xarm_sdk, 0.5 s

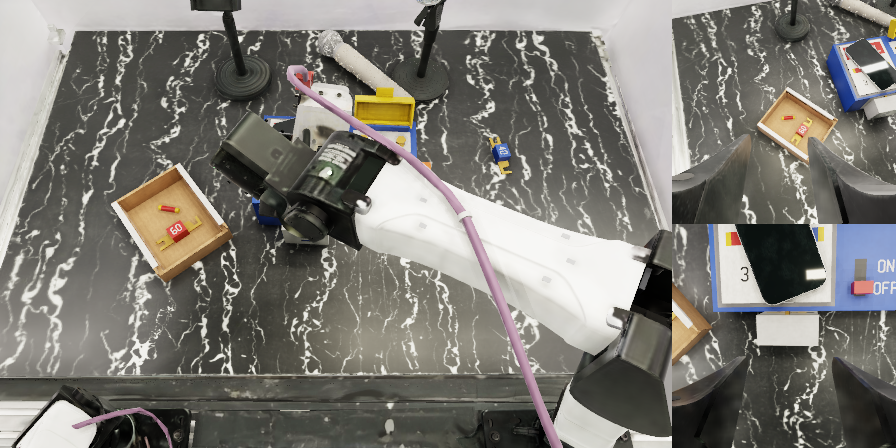R 290 37 178, 67 3 -74, -8 -99 -11, 64. L 213 361 381, 91 -28 -31, -29 -96 4, 42. Camera -2 1 717, 42 0 -91, 0 -100 0
right.set_servo_cartesian([289.9, 36.6, 177.6, -171.9, -41.4, -9.8])
right.set_gripper_position(601)
left.set_servo_cartesian([213.1, 361.3, 381.1, 173.0, -71.6, -10.0])
left.set_gripper_position(397)

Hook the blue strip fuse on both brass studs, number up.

right.set_servo_cartesian([312.2, -138.9, 182.8, -175.9, -37.9, -38.3])
right.set_gripper_position(604)
left.set_gripper_position(399)
